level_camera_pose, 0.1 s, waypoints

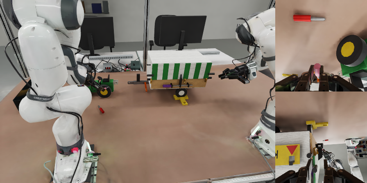R 612 519 1040, -95 31 -9, 8 -3 -100, 25. L -238 572 947, 53 75 41, -60 -1 80, 13. Camera 723, 0 53 85, 100 -1 0
R653630510405531491508497400025 L440643487553575541440499580013

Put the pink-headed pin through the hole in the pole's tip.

R653630510405531492507498400025 L460636493564573523471495596000
